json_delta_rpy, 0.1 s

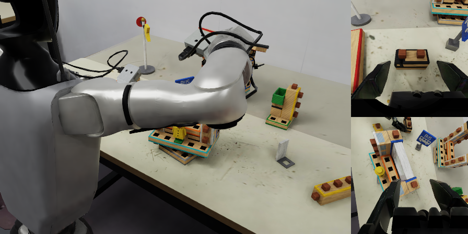R 321 -146 202, 37 50 -79, 93 -17 33, 50. L 393 125 36, 87 -6 -49, -6 -100 1, 80. Camera -253 -467 541, 67 49 -55, 59 -81 0

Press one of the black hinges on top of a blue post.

{"right": {"grip": 0.62}, "left": {"position": {"x": 7.1, "y": -0.9, "z": -3.6}, "grip": 1.00}}
